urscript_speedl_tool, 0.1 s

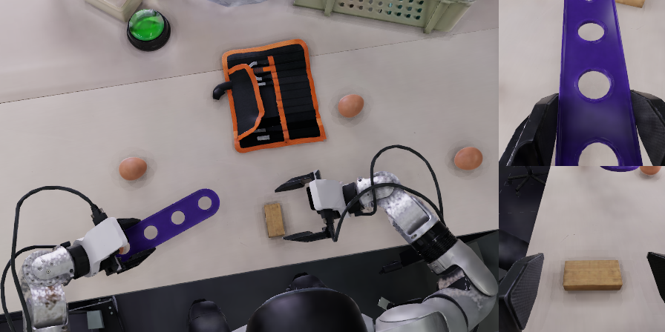R 62 874 169, -92 37 -15, -15 2 99, 81. L -181 857 126, 71 58 40, 50 -1 -87, 52. Camera 933, 0 96 28, 100 0 0

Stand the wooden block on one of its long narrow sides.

speedl(in_tool([-0.002, -0.001, 0.007, 0.00, 0.00, 0.00]), a=5) # right
rq_move(0) # right
speedl(in_tool([-0.019, -0.020, -0.033, 0.06, 0.00, -0.06]), a=5) # left
rq_move(115) # left
